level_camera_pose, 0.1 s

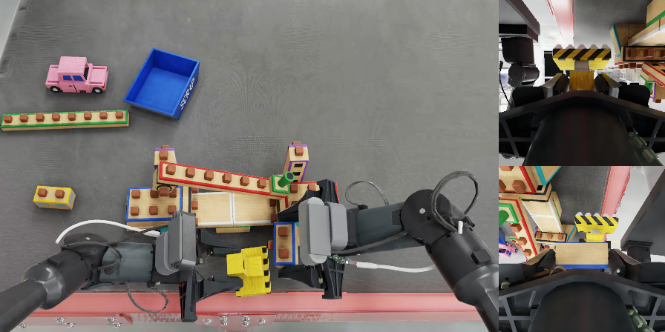R 81 670 222, -70 71 9, 0 12 -99, 63. L -2 729 203, 94 34 6, -7 0 100, 31. Camera 840, 3 88 47, 100 -3 0
R520668306430571509500512401063 L500682301594534506493500600031

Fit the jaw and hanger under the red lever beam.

R517669302425567499502500400023 L500682301594534506493500600000
